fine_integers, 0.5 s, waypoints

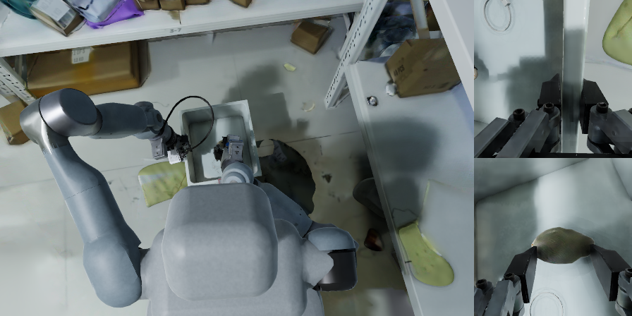R 448 -4 251, 63 11 -76, -7 -98 -20, 49. L 440 128 253, 3 -33 -95, -9 94 -33, 12. Camera -40 -23 1554, 32 -1 -95, -7 -100 -1
44792,-353,25124,-27971,2071,-9929,4898,44016,12767,25295,-1453,30793,-5177,1218

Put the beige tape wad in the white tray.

44268,197,23261,-28037,1505,-9991,760,44021,12768,25300,-1470,30787,-5190,0
